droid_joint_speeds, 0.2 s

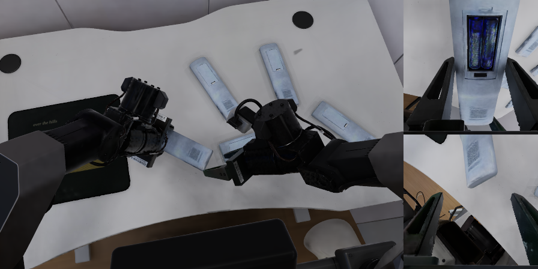R joints 36 102 -38 -18 22 17, 256 -61 122, 20 69 -69, 49 -68 -54, 70. L joints -39 121 -77 19 -3 -92, 335 44 89, 22 -33 -92, 77 -53 37, 49. Camera 102 -1 778, 32 -5 -95, -15 -99 0

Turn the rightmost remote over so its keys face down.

[0.25, 0.03, 0.29, -0.35, -0.52, -0.48, 0.24, -0.18, 0.38, -0.75, 0.96, 0.38, -0.07, 0.63]
